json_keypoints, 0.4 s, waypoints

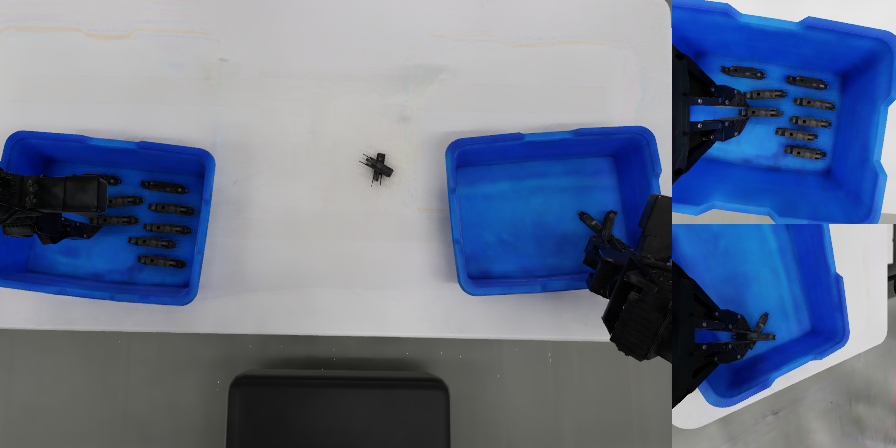R 393 -415 26, 42 -27 -87, -29 -94 16, 14. L 420 399 20, 1 -12 -99, -100 -5 -1, 14. Camera 300 8 851, 14 0 -99, 2 -100 0
{"right": {"points": [343.0, -381.9, 129.8, 398.3, -398.6, 23.2, 388.6, -430.6, 28.5]}, "left": {"points": [418.2, 413.2, 139.3, 402.6, 398.0, 20.1, 436.6, 399.6, 20.3]}}

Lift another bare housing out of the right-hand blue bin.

{"right": {"points": [342.9, -381.9, 129.7, 396.4, -405.1, 24.3, 390.6, -424.0, 27.5]}, "left": {"points": [417.5, 408.3, 139.4, 394.7, 396.3, 19.9, 441.8, 398.1, 20.0]}}
